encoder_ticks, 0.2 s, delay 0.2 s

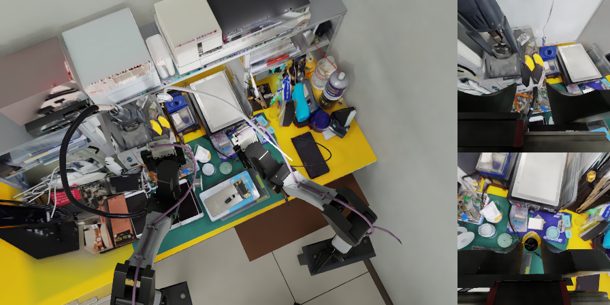R joints 32 99 54 10 12 4, 401 -100 78, 79 24 -56, 34 -94 7, 36. L joints -27 93 56 16 -25 -8, 448 156 171, 95 -1 -31, -2 -100 -1, 69. Camera 22 52 1463, 26 -7 -96, -27 -96 -1
2410,3172,2660,2159,2187,2090,36,1737,3101,2690,2231,1763,1956,69

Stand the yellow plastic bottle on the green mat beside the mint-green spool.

2405,3202,2626,2224,2182,2088,0,1764,3154,2701,2278,1808,1971,64
